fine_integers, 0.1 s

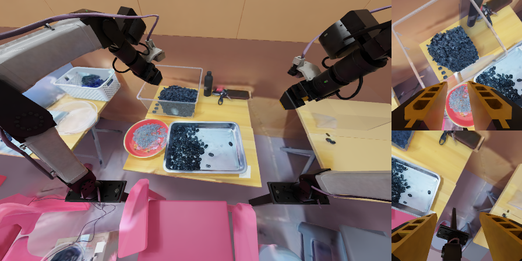R 244 -326 257, 32 9 -94, 38 -92 4, 74. L 394 179 235, 40 -28 -87, -60 -80 -1, 34. Camera -81 4 558, 56 0 -83, 1 -100 0
24439,-32623,25740,-30083,-6139,-5326,7380,39394,17918,23511,27596,-9170,7204,3440

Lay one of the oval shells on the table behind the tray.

23244,-29328,24192,-30015,-7724,-4690,6459,38188,22182,25833,28078,-7185,8277,3489
